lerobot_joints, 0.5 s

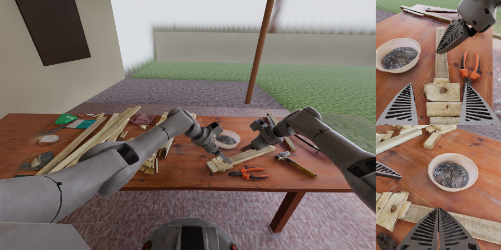R joints -45 -39 -26 -71 5 -51 53, 437 -285 62, 45 35 -82, 61 -79 0, 0. L joints 37 4 46 -64 -4 48 -42, 386 -161 71, 28 -61 -74, -91 -42 0, 119. Base. Camera -235 24 615, 86 0 -51, 1 -100 1
{"right_j1.pos": -45.4, "right_j2.pos": -38.7, "right_j3.pos": -26.3, "right_j4.pos": -71.2, "right_j5.pos": 5.3, "right_j6.pos": -51.1, "right_j7.pos": 52.6, "right_grip.pos": 0, "left_j1.pos": 37.4, "left_j2.pos": 4.0, "left_j3.pos": 45.8, "left_j4.pos": -64.5, "left_j5.pos": -3.8, "left_j6.pos": 48.3, "left_j7.pos": -42.4, "left_grip.pos": 99, "forward.pos": 0.0, "left.pos": 0.0, "turn_left.pos": 0.0}

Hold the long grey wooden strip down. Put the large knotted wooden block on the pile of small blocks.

{"right_j1.pos": -46.7, "right_j2.pos": -38.6, "right_j3.pos": -26.3, "right_j4.pos": -71.1, "right_j5.pos": 5.1, "right_j6.pos": -49.5, "right_j7.pos": 52.0, "right_grip.pos": 0, "left_j1.pos": 38.3, "left_j2.pos": 2.9, "left_j3.pos": 46.3, "left_j4.pos": -62.2, "left_j5.pos": -3.4, "left_j6.pos": 45.7, "left_j7.pos": -41.4, "left_grip.pos": 99, "forward.pos": 0.0, "left.pos": 0.0, "turn_left.pos": 0.0}
